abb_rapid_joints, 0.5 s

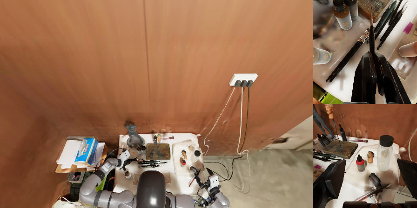R joints 15 -15 -70 -38 23 47 79, 171 -281 184, 90 37 -25, 37 -93 -6, 80. L joints -65 100 -78 -17 -70 20 -30, 258 177 97, 32 -56 -76, -80 -59 9, 4. Camera -54 -10 1087, 65 1 -76, 1 -100 0
T_ROB_R: MoveAbsJ [14.6,-14.8,-69.9,-38.1,22.6,46.7,79.4], vmax, fine, tool0;
T_ROB_R: g_MoveTo 79.8;
T_ROB_L: MoveAbsJ [-65.4,100.2,-77.7,-16.9,-70.3,20.3,-30.0], vmax, fine, tool0;
T_ROB_L: g_MoveTo 4.4;

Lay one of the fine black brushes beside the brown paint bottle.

T_ROB_L: MoveAbsJ [-60.1,108.3,-81.8,-18.7,-75.4,13.4,-24.6], vmax, fine, tool0;
T_ROB_L: g_MoveTo 0.0;
